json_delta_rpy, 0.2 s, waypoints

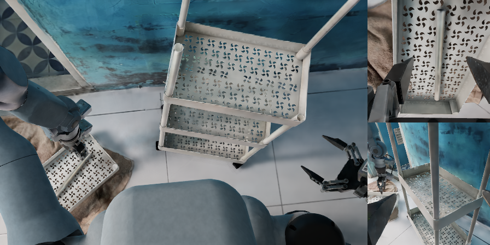R 180 -338 473, 67 71 -21, 71 -70 -10, 98. L 285 333 137, -22 16 -96, -66 -75 3, 63. Camera 83 -11 1395, 21 -2 -98, -10 -100 0

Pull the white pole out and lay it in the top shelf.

{"right": {"position": {"x": -0.1, "y": 0.1, "z": -0.1}, "rotation": {"roll": 0.0, "pitch": -0.1, "yaw": 0.0}, "grip": 0.97}, "left": {"position": {"x": -5.4, "y": 6.8, "z": 55.1}, "rotation": {"roll": -3.7, "pitch": -4.1, "yaw": 0.6}, "grip": 0.90}}
